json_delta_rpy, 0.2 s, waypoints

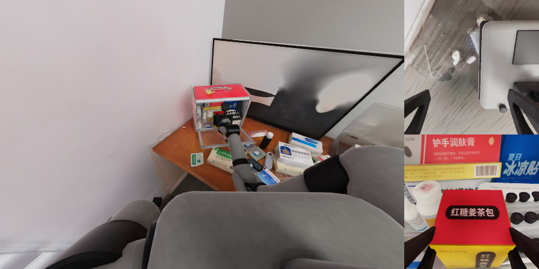R 682 -63 101, 92 9 -37, 10 -100 -1, 72. L 140 290 -187, 9 0 -100, 0 -100 0, 89. Base. Camera 66 61 569, 70 0 -72, 1 -100 1

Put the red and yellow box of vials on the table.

{"right": {"position": {"x": -3.9, "y": -0.9, "z": 12.4}, "rotation": {"roll": 0.6, "pitch": -2.7, "yaw": -0.2}, "grip": 0.35}, "left": {"position": {"x": -0.1, "y": 0.1, "z": -0.1}, "rotation": {"roll": 0.0, "pitch": 0.1, "yaw": 0.0}}}
